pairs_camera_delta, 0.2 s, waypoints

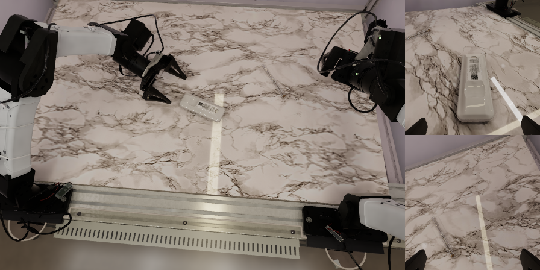R 350 -176 674, 0 -45 89, 95 29 14, 94. L -80 -137 795, 84 52 15, -43 81 -40, 94. Camera 716, 0 -41 -91

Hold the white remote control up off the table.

R: position x=+0 y=+0 z=+0 | L: position x=+11 y=+9 z=+9 rotation rx=+0.6 ry=-0.1 rz=-0.1
